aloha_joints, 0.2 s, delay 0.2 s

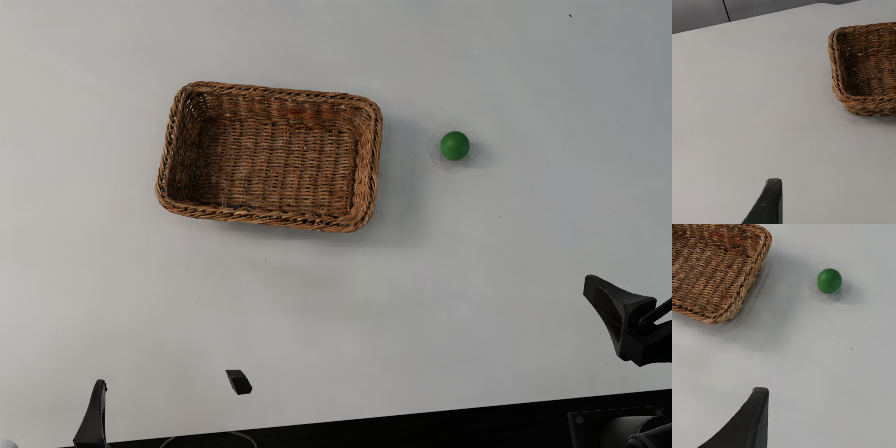R joints 13 30 -43 7 62 2, 164 -248 317, 65 28 -71, 21 -96 -18, 99. L joints -4 -1 -28 0 62 9, 109 300 285, 86 -6 -51, -15 -98 -13, 99. Camera 86 34 834, 27 -2 -96, -9 -100 0
[-0.078, -0.017, -0.487, 0.001, 1.086, 0.154, 1.00, 0.231, 0.528, -0.758, 0.129, 1.078, 0.041, 1.00]

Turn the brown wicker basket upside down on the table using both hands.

[-0.078, -0.017, -0.487, 0.001, 1.086, 0.154, 1.00, 0.339, 0.910, -0.953, 0.109, 1.023, 0.245, 0.90]
